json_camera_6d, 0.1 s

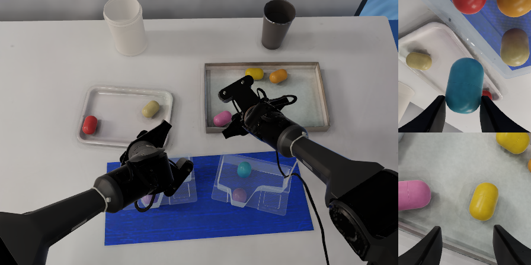R 130 -43 878, 5 -10 99, 86 -50 -9, 45. L -133 35 787, -27 -13 96, -63 78 -7, 31. Camera 855, -1 -42 -91
{"right": {"position": [0.130, -0.043, 0.878], "rotation": [-0.503, -0.862, -0.060, 0.863, -0.497, -0.094], "gripper": 0.045}, "left": {"position": [-0.133, 0.035, 0.787], "rotation": [0.732, 0.618, 0.286, -0.627, 0.776, -0.073], "gripper": 0.031}}

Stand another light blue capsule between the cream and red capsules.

{"right": {"position": [0.145, -0.061, 0.890], "rotation": [-0.184, -0.979, -0.091, 0.983, -0.184, -0.011], "gripper": 0.046}, "left": {"position": [-0.129, 0.053, 0.780], "rotation": [0.524, 0.734, 0.432, -0.802, 0.596, -0.039], "gripper": 0.027}}
